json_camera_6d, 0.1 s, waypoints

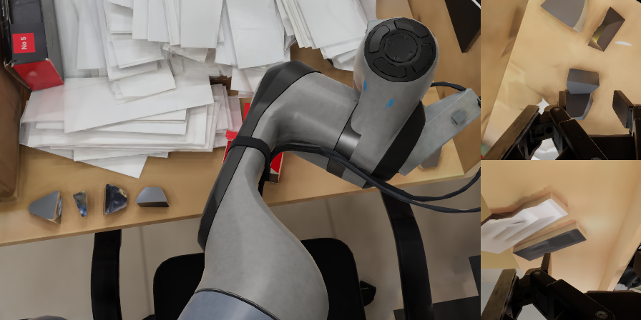R 466 -253 543, -2 -21 98, -99 16 1, 87. L 227 -76 841, 21 10 97, -75 65 10, 54. Camera 861, -5 -31 -95
{"right": {"position": [0.466, -0.253, 0.543], "rotation": [0.157, 0.965, 0.209, -0.987, 0.158, 0.013], "gripper": 0.087}, "left": {"position": [0.227, -0.076, 0.841], "rotation": [0.626, 0.751, -0.210, -0.751, 0.653, 0.097], "gripper": 0.054}}

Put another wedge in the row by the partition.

{"right": {"position": [0.466, -0.253, 0.543], "rotation": [0.157, 0.965, 0.209, -0.987, 0.158, 0.013], "gripper": 0.087}, "left": {"position": [0.232, -0.075, 0.866], "rotation": [0.616, 0.759, -0.210, -0.761, 0.642, 0.091], "gripper": 0.054}}
